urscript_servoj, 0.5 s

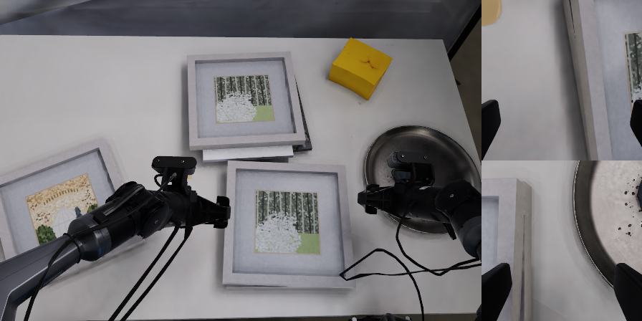R joints -12 79 -34 27 35 -34, 263 -329 82, 37 16 -91, -4 -98 -19, 80. L joints -47 91 -52 -7 30 -28, 250 37 102, 28 -34 -90, -22 -93 29, 100. Camera 1 3 860, 42 -6 -91, -5 -100 4
servoj([-0.2024, 1.3869, -0.5889, 0.4779, 0.6060, -0.5995]) # right
rq_move(51) # right
servoj([-0.8195, 1.5926, -0.9072, -0.1290, 0.5188, -0.4844]) # left
rq_move(0) # left

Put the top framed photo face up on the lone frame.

servoj([-0.0941, 1.2074, -0.4308, 0.6495, 0.6076, -0.6793]) # right
rq_move(55) # right
servoj([-0.9378, 1.7110, -1.0553, -0.0719, 0.5548, -0.6922]) # left
